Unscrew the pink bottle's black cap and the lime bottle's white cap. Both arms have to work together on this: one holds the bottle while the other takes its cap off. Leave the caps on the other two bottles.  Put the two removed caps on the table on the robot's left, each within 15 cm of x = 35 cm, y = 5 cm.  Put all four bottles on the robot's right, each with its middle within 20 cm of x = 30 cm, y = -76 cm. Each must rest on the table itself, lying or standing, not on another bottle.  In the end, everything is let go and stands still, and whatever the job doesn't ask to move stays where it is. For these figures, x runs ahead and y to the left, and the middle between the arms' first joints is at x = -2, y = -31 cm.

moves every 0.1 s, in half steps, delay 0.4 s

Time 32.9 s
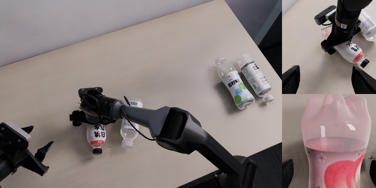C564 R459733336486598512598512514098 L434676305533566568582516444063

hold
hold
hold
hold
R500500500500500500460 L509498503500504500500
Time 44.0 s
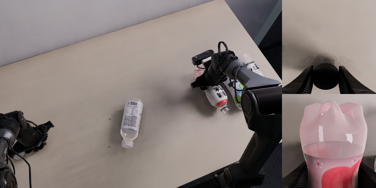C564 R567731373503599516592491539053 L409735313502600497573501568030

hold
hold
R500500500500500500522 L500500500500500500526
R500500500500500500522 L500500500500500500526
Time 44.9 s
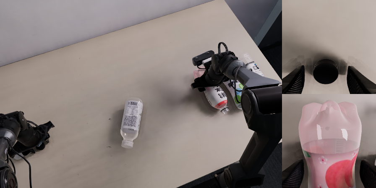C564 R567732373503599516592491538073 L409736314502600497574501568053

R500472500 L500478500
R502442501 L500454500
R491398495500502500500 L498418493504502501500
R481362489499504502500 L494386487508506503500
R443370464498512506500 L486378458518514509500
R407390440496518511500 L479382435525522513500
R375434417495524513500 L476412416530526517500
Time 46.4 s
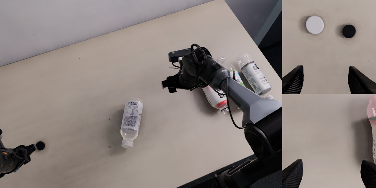C564 R532705353498599516599499516074 L404708294489596524586497551054

R381492418493530512500 L499492504
R409494434495524509500 L499494504
R433494450495518507500 L499496502
R465496468497510503500 L499496502
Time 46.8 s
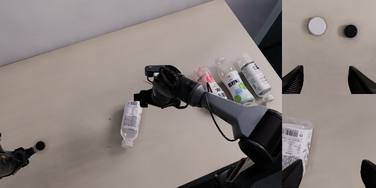C564 R513704339494598516600506503074 L404708294488596525587498549054

R485496482
R495496490
R496496492
R498496493
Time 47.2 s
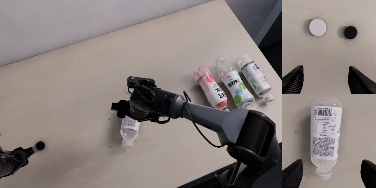C564 R497704329490598516599512490074 L403707294488596526587498549054

R500498494
R500500494
R500500496
hold
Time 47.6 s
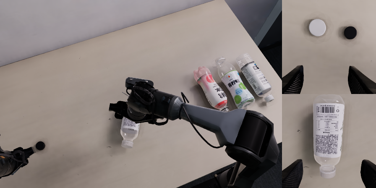C564 R496704329490598516599512488074 L403707294488596526587498550054

hold
hold
R490524509496502494524
R480550518492502486524
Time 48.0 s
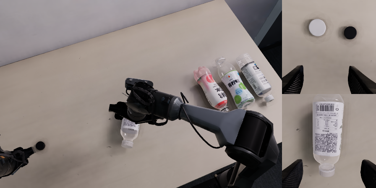C564 R496704328490598515599511489074 L403707294488596526587497550054

R474586529492502482512
R475610533491504479500
R486614531494502487500
R497608526498502495500
R498582523
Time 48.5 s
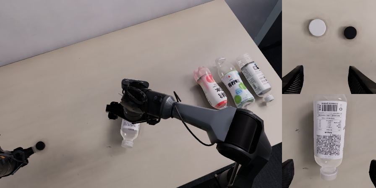C564 R494709329495599513599507488097 L403707294488596526587497550054

R502564518
R503536514
R504518512
R505506510
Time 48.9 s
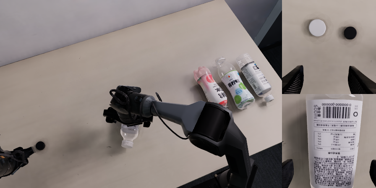C564 R492727332504600508599497487098 L403707294488596526587497550054

R507504511
R507504511
R507504509
R505504508
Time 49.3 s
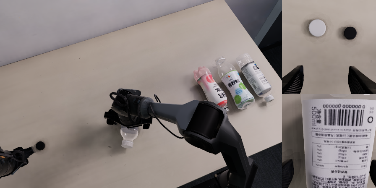C564 R492733333503600508599498487098 L403707294488596526587497550054

R502502505
hold
hold
hold
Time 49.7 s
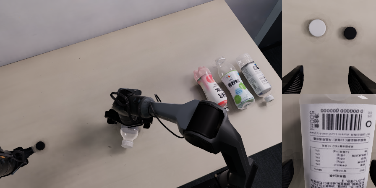C564 R492733333503600508599498487098 L403707294488596526587497550054

hold
R500500500500500500460
R500500500500500500460
R500500500500500500460
R501500498500500500460
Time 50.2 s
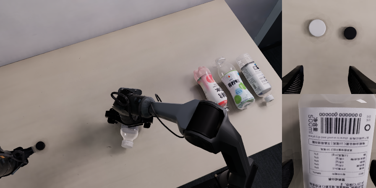C564 R492733334503600509599498487098 L403707294488596526587497550054

R500500500500500500460
R500500500500500500460
R500500500500500500460
R500472500501500503490
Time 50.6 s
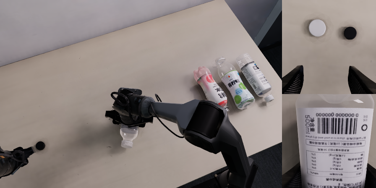C564 R492733334503600509599498487062 L403707294488596526587497550054

R500446500502500505490
R508402503505496510490
R515372506506492513490
R550372521505482508490
R580386532503472503490
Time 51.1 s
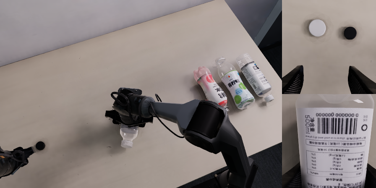C564 R492731334501600510599500487062 L403707294488596526587497550054

R614426544499464497490
R633460549496460492490
R641482550495460490490
R639488550495460492490
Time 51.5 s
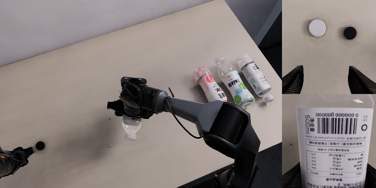C564 R496714337495599514600506493062 L403707294488596526587497550054

R638492549496462494490
R635494550498462495490
R620520544497466497490
R604546541499470497490
